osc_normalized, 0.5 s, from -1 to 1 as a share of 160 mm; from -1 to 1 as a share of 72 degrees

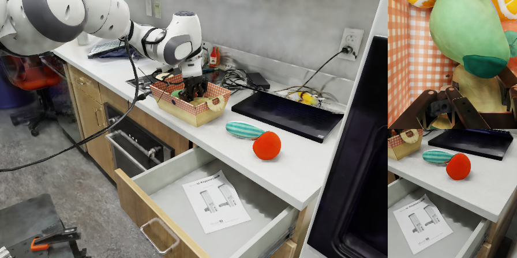R 755 322 230, 19 8 -98, 96 19 20, 49. Camera 179 -447 695, 51 69 -51, 81 -59 0

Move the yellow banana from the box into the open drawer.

[-0.070, -0.038, 0.475, 0.000, 0.000, 0.000, 0.81]
